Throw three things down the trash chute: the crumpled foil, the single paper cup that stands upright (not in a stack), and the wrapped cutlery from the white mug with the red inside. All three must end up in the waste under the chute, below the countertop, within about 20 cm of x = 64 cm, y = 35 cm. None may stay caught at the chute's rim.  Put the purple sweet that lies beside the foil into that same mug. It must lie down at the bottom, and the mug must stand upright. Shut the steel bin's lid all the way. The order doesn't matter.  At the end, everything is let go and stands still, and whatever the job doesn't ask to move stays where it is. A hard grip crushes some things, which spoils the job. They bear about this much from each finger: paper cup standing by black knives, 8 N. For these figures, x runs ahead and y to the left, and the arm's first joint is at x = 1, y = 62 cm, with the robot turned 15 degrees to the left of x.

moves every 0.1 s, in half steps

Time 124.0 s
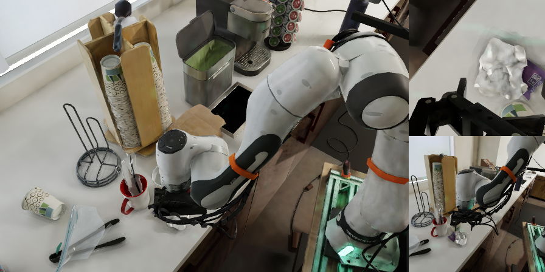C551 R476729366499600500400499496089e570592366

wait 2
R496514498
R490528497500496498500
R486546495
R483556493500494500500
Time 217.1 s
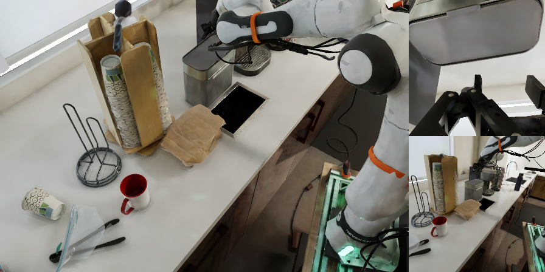C551 R499668510466583544420499439062e587593387

R565448444485496487531
R547464460491496491522
R526480476495496494514
R509498489498496498505
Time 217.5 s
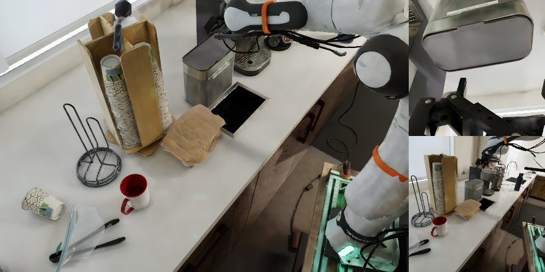C551 R506661504469587540420500440089e591589380

R502508496
R500508502
R498504504
R499500506
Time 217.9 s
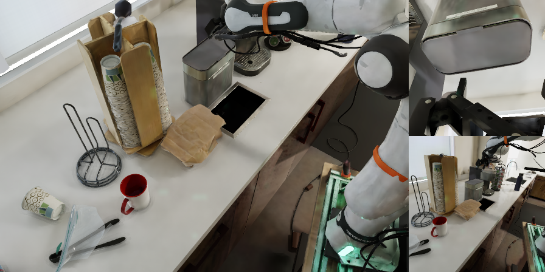C551 R506662503469587539421499439089e591589380

R497500506
R497500506
R496500504
R496500504
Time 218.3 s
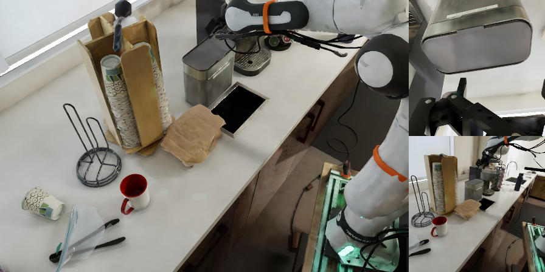C551 R506662503469587538421499438089e591589380

R496500504
R496500504
R496500504
R496498504
R496498504
R496498504
R496498504
R498498504
R498500502
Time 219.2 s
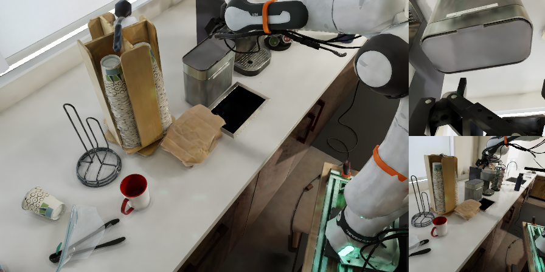C551 R506662503469587539421499438089e591589381

hold
hold
hold
hold
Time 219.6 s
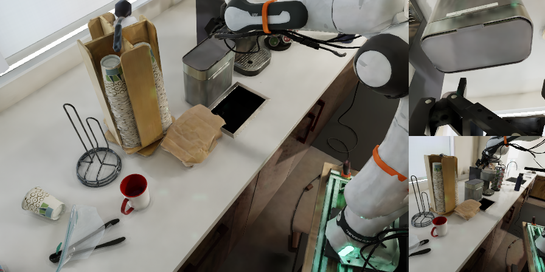C551 R506662504469587539421499438089e591589381

hold
hold
hold
hold
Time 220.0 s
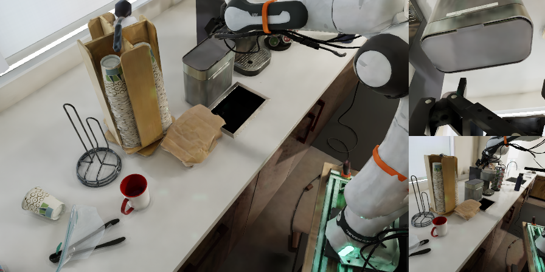C551 R506662504469587539421499438089e591589381

hold
hold
hold
hold
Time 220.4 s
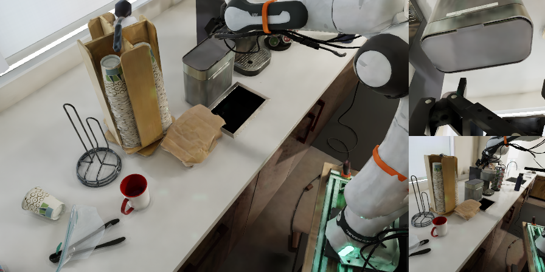C551 R506662504469587539421499438089e591589381

done
